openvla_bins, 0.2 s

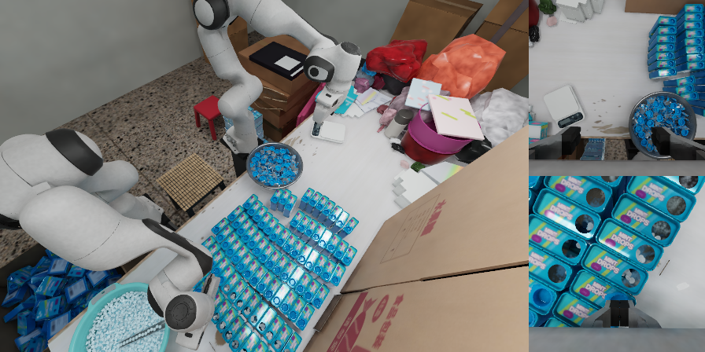R -195 463 711, -1 53 85, -24 82 -52, 0. L 267 -252 884, -2 54 84, -66 63 -42, 78. Camera 957, 0 -53 -85

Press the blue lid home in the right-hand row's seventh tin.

128 118 112 128 128 128 133 128 128 128 128 128 128 255
